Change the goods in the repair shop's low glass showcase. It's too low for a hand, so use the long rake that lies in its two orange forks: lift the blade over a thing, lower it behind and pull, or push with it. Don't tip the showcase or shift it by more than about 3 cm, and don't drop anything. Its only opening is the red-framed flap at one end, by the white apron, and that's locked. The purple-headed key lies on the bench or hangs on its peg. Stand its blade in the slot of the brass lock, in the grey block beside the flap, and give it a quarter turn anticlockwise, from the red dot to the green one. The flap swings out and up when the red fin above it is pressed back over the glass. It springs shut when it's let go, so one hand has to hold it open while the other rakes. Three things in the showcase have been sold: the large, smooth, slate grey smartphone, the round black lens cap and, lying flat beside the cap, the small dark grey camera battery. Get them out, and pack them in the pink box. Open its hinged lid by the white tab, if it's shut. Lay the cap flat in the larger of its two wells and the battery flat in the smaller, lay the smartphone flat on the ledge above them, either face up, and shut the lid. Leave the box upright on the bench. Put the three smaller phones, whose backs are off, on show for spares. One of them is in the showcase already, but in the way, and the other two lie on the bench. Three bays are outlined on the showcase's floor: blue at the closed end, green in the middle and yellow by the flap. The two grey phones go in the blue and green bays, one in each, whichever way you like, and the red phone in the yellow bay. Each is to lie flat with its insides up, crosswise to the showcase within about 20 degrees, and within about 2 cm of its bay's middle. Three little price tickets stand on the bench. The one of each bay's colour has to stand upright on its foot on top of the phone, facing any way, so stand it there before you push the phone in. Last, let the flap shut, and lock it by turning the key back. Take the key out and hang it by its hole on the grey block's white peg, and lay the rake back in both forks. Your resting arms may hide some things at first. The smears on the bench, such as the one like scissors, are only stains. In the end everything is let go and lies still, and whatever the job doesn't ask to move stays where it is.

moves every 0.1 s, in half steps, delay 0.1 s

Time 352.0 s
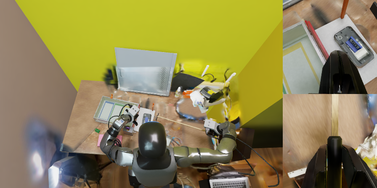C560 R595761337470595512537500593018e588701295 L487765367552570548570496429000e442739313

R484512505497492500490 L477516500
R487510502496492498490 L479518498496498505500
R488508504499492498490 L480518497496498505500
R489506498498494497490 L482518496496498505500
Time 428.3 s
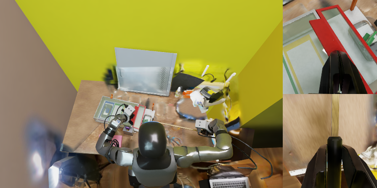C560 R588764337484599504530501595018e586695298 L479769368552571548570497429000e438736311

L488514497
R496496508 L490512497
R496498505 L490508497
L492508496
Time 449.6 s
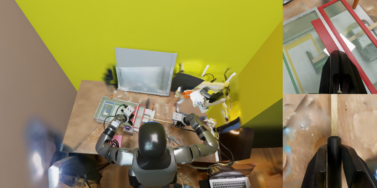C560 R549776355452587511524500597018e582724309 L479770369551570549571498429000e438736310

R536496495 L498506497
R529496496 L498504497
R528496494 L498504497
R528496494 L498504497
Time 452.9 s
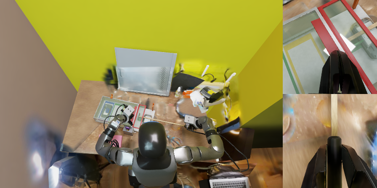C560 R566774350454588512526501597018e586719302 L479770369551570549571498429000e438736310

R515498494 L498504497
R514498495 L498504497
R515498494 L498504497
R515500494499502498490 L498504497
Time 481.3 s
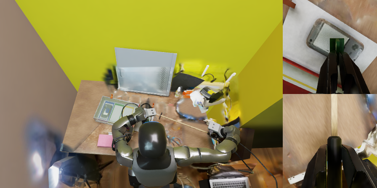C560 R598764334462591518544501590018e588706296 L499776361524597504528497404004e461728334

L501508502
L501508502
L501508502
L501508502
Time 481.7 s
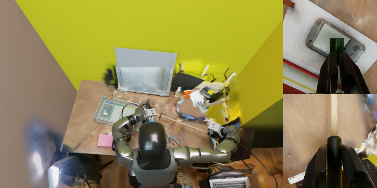C560 R598764334462591518544501590018e588706296 L499777362524597504528497404004e461729334

L501508502
L501508502
L500508500
L500510500
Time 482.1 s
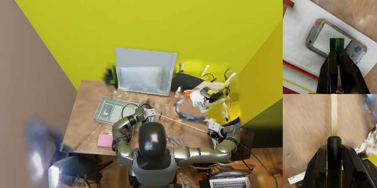C560 R598764334462591518544501590018e588706296 L499778362525597504528497404004e461729334

L500510500
L500500500
L500500500
L499498498
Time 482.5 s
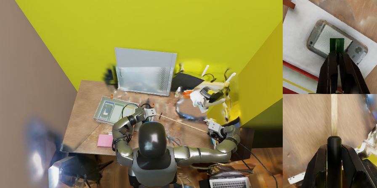C560 R598764334462591518544501590018e588706296 L499778362525597505527497404004e461729334

hold
hold
L502500499500500500522
L502498499502502499522
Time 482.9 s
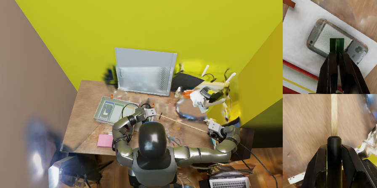C560 R598764334462591518544501590018e588706296 L499778362524597504528497404006e461729334

L502498499502500499515
hold
hold
hold
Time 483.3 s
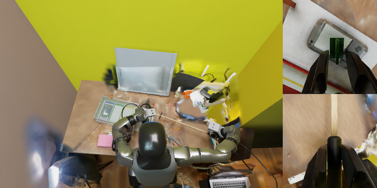C560 R598764334462591518544501590018e588706296 L499778362525597505528498404024e461729334

L502486499
L502472499
L502460499
L502458499
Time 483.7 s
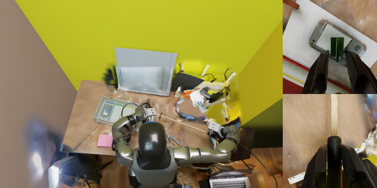C560 R598764334462591518544501590018e588706296 L499775362524597506528499404024e461728334

L502472499
L500488497
hold
hold
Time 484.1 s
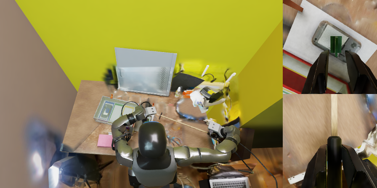C560 R598764334462591518544501590018e588706296 L499771362525597505528498404024e460725335

hold
hold
L497486502500498497476
L497474502501494494476
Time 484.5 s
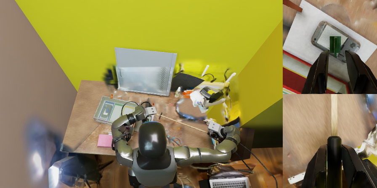C560 R598764334462591518544501590018e588706296 L499771362525597505528498404024e460725335

L497466502504492492489
L497464502504492492500
L497468502505494494500
L492480503508486487500
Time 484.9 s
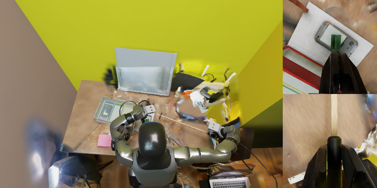C560 R598764334462591518544501590018e588706296 L498766362528596508532498405000e458725335

L489488506512478479500
L486492508515472474500
L484486515521470474500
L482484516521468474500
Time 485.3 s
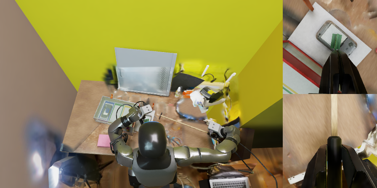C560 R598764334462591518544501590018e588706296 L496765362538591516544497410000e454730330

L480486517521468474500
L480484517521470474500
L481484514522470476500
L481480514520470477500
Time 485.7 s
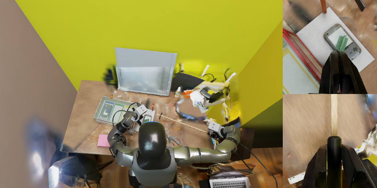C560 R598764334462591518544501590018e588706296 L494764363546583530558497418000e452738324

L481478514519470476500
R492508503501496502490 L480494513514480485500
R486516508502490506490 L482512509508490494500
R482524509502486506490 L486524508
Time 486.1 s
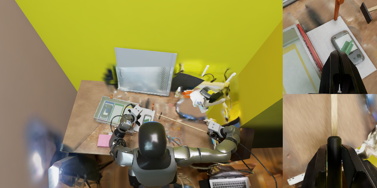C560 R597764335461590518543500590018e588707296 L491763365551573546571495429000e453745316

R488524501498488504490 L489526506
R490520497498490501490 L484518505e479496486
R490518500500490503490 L479510506e474490489
R488516501500490503490 L480508503
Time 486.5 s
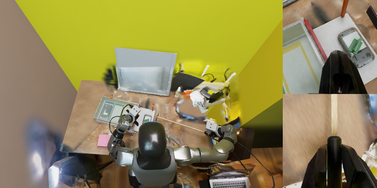C560 R595768337457588517537500593018e588712298 L487766366550572549572497430000e451746314

R490514503500490503490 L481510502
R493512500498492501490 L480512500
R491512502498492501490 L482512499
R493512500500494500490 L482512499
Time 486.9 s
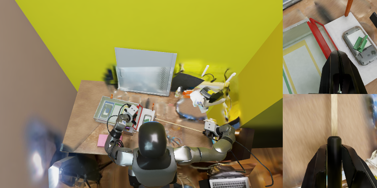C560 R593770338454587515532500595018e587715299 L484766368551571549571497430000e447744313

R494508499 L488510497
R492506499 L489510498
R490504497499496498490 L490510497
R486504498 L487512500
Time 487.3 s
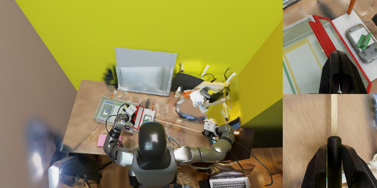C560 R592771337454587515531501595018e587716300 L482766368551571548571497430000e446744312

R490502500 L489510498
R489502498e501482502 L489510498
R490502497e502482503 L489510498
R489502498 L489510498
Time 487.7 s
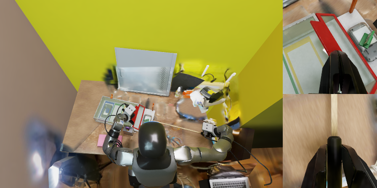C560 R590772337455588513530501595018e587714299 L480767369551571548571497430000e445743311

R490502500 L490512497
R497498502 L492514496
R498498504 L492516496
L492514496
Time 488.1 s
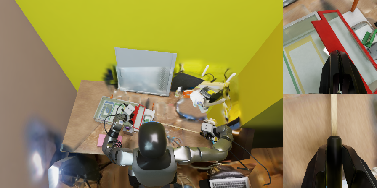C560 R589772337454588513529501596018e588713299 L479767369551571549571497430000e445743311

L494516495
L494518495
L492518496
L492518496
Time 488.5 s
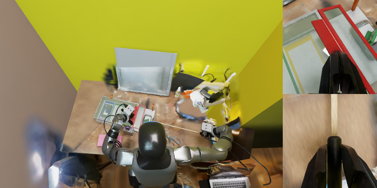C560 R589772337454588513529501596018e588713299 L479769369552571548571496430000e444743310

L494514495
L494512495
L495512496
L495512496
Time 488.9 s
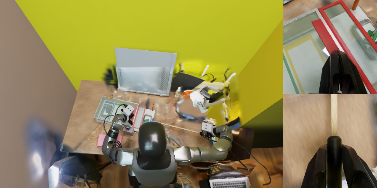C560 R589772337454588513529501596018e588713299 L479769369552570548571496430000e444743310

L495512496
L496510495
L496510495
L496510495
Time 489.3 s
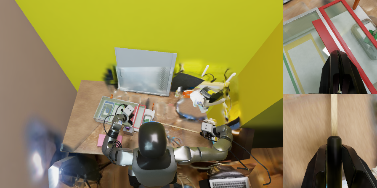C560 R589772337454588513529501596018e588713299 L478769369552571548571496430000e444743310

L496510495
L496510495
L496510495
L496508495
L496508495
L496508495
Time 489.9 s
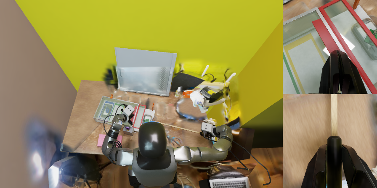C560 R589772337454588513529501596018e588713299 L478770369551571548571497429000e444743310

R496500501499498496490 L496506495
R490500503497498492490 L496508495
R489504498497498492490 L496508495
R494506495496500495490 L496506495
R499506496 L496508495
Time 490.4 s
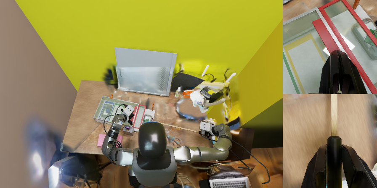C560 R587772338456589513529500596018e588710299 L478770369552571548571497429000e444743310

R502502496 L496508495
R502502496 L496506495
R502502496 L496506495
R502502496 L496508495
R502502496 L496508495
R502502496 L496506495
R502502496 L496506495
R502504496 L496508495
R503502498 L496506495
R503502498 L496506495
R503502498 L496508495
R503502498 L496508495
L496508495
L496508495
L496508495
L496506495
L496506495
L496508495
L498506497
R497502502 L498506497
R494504505498500497490 L496506495
R489504506 L496506495
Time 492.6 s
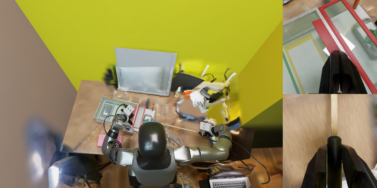C560 R587772338457589513529500596018e588710299 L478770369551571549571497429000e444743310

R487504502 L496506495
R487502502498500497490 L498506497
R484502502 L498506497
R482504503498498497490 L498506497
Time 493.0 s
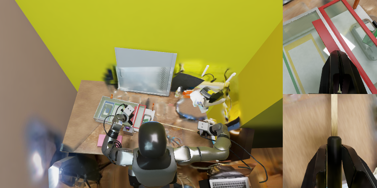C560 R585773339458590512529501596018e588709299 L478770369551571549571497429000e444743310

R481504504 L498506497
R478504504 L498506497
R476502505 L498506497
R472502509 L498506497
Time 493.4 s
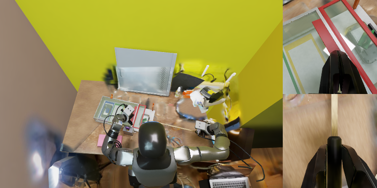C560 R582773340459591511529501596018e588708300 L478770369551571549571497429000e444743310

R470502513499498498490 L498506497
R467502512 L498506497
R467502512 L498506497
R463504510499498498490 L498506497
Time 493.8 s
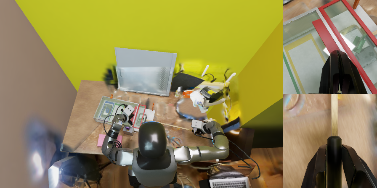C560 R577774342459591511528501596018e588708300 L478770369551571549571497429000e444743310

R461504514 L498506497
R455506514 L498506497
R454506515500496500490 L498506497
R452504513 L498506497
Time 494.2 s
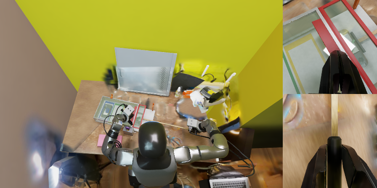C560 R571774344460591510528501596018e587708302 L478770369551571549571497429000e444743310

R451504512 L498506497
R452504506 L498506497
R450506503500500500490 L498506497
R448504501500502500490 L498506497
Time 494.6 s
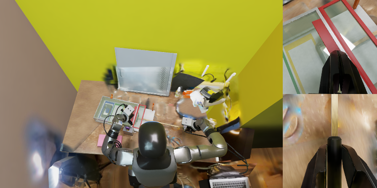C560 R563775346460591510527501596018e587710303 L478770369551571549571497429000e444743310

R446504501 L498506497
R446502501500504500490 L498506497
R446502501 L498506497
R448502504 L498506497
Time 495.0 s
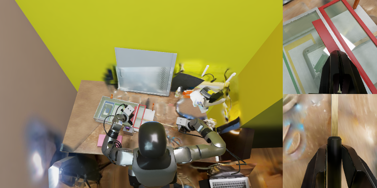C560 R555776347462592511529501596018e586713305 L478770369551571549571497429000e444743310

R449502509 L498506497
R450502510 L498506497
R451502512 L498506497
R451502512e483534520 L498506497
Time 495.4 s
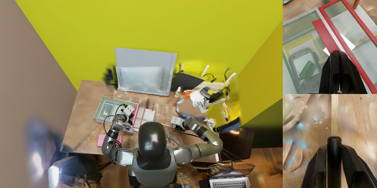C560 R547777348461592510530502595018e585717309 L478770369551571549571497429000e444743310

R451500512e481534522 L498506497
R455498514 L498506497
R456496515 L498506497
R467498510 L498506497
